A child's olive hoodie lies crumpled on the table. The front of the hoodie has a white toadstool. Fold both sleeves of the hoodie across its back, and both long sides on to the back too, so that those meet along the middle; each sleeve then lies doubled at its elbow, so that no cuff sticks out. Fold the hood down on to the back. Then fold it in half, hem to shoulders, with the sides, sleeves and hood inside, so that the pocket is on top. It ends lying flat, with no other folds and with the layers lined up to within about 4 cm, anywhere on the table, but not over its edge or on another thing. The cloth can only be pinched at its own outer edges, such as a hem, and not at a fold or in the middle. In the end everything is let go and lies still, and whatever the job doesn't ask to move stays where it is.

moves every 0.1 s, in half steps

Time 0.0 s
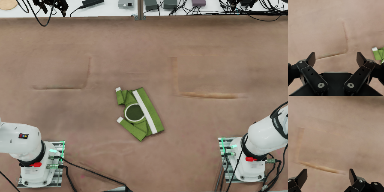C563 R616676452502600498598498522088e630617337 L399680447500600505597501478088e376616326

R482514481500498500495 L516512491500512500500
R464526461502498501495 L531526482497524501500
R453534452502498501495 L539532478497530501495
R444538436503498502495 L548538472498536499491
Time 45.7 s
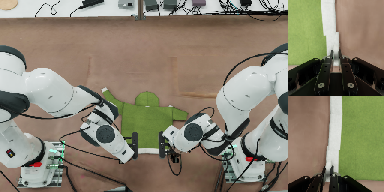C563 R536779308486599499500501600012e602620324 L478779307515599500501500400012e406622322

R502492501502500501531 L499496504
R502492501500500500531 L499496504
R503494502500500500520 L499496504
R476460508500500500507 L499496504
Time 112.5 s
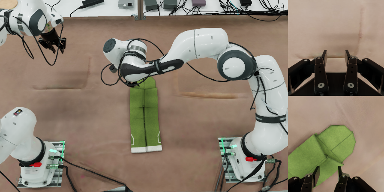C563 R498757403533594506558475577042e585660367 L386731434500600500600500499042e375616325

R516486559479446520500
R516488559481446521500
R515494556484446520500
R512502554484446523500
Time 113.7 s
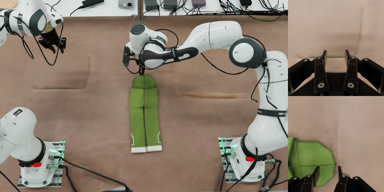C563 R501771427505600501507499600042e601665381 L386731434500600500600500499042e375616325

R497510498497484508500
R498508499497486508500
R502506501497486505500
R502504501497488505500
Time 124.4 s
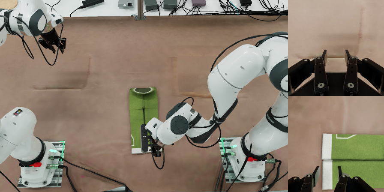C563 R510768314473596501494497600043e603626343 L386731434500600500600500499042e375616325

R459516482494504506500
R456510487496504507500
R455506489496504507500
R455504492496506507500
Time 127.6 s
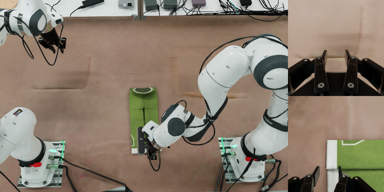C563 R504773311469595497495502600043e596631347 L386731434500600500600500499042e375616325

hold
hold
hold
R502516494
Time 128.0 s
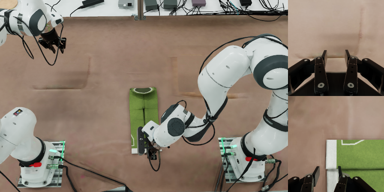C563 R505773311469595498496501600043e596632347 L386731434500600500600500499042e375616325

R503534488500498500500
R503544488
R499546490
R497532493
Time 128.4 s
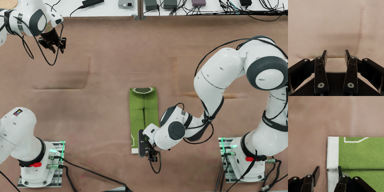C563 R505778310469595498495500600043e593634348 L386731434500600500600500499042e375616325

R495520497
R497508498
R503506499
R506506499501500498460
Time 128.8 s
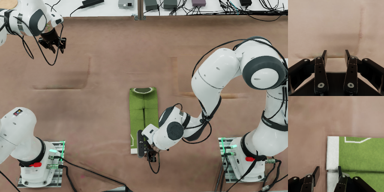C563 R504780310469595497495501600042e591636349 L386731434500600500600500499042e375616325

R507506500501500498460
R507506500501500498460
R510506499499500497475
R510506499499500497488
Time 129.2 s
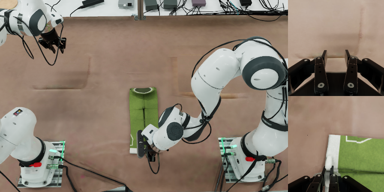C563 R504780310469595498495500600012e591636349 L386731434500600500600500499042e375616325

R510506499499500497488
R510506499499500497488
R510506499
R510506499
R510504499
R510504499
R509476501
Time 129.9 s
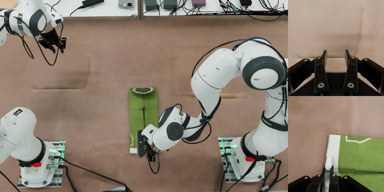C563 R504780310469595498495501600012e591636349 L386731434500600500600500499042e375616325

R509446501
R508420506494498498490
R512400515491496499490
R518388534487496501490
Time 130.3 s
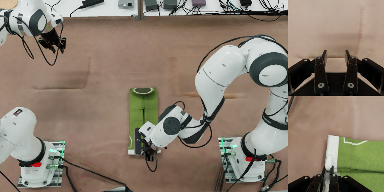C563 R501771308470595491496508600012e597633351 L386731434500600500600500499042e375616325

R524384547486496500490
R525382563480498501490
R524380572476498500490
R517382582467498502490
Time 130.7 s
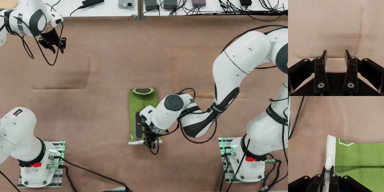C563 R503753318471594484497516599012e615630357 L386731434500600500600500499042e375616325

R509384580461496505490
R498390585452496507490e627592619
R490392594448496509490
R486408589452496511490
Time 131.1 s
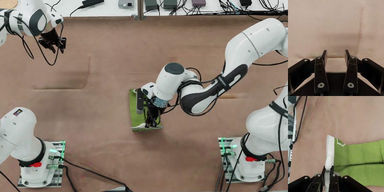C563 R505740335471590468499533594012e632639371 L386731434500600500600500499042e375616325

R486422582459496511490
R487434573464496510490
R487450544474494509490
R488458550476494508490
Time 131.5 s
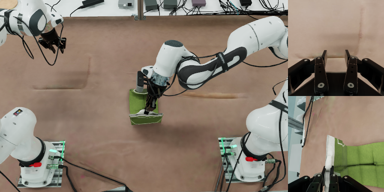C563 R504733347469583454498547588012e640651380 L386731434500600500600500499042e375616325

R489462560477496506490
R489462577474496507490
R489466560480498508490
R486470563479498510490e499532519
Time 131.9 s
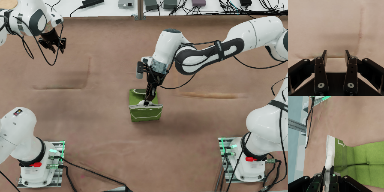C563 R503731357469579447499556583012e641657383 L386731434500600500600500499042e375616325

R485474565477498509490
R485478579476496508490
R483478561480496508490
R481482564479496510490
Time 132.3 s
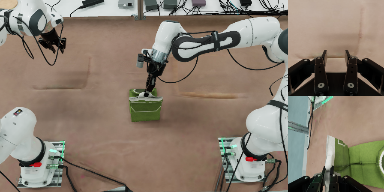C563 R504731368468574440500563578012e640662386 L386731434500600500600500499042e375616325

R480488566477498509490
R481492579474498509490
R480488562479498510490
R479494563478498512490
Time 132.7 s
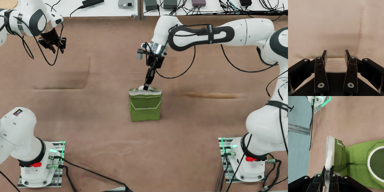C563 R503734379468568434500570572012e637668389 L386731434500600500600500499042e375616325

R478500565478500512490
R479508578476500510490
R480500562481500511490
R478506562479500513490
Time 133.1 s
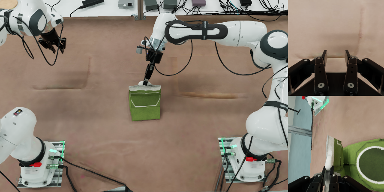C563 R503739388468562428501576565012e632676391 L386731434500600500600500499042e375616325

R478512562478500512490
R479518570477500513490e442552507
R478528576477502513490
R476534578478502514490
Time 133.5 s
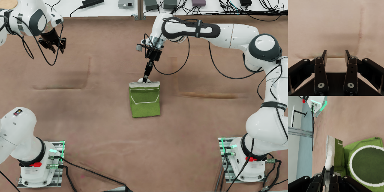C563 R502747397468555423502582557012e626684392 L386731434500600500600500499042e375616325

R478520562484502513490
R475518551488502514490
R477516545493502514490
R482504534497500512490
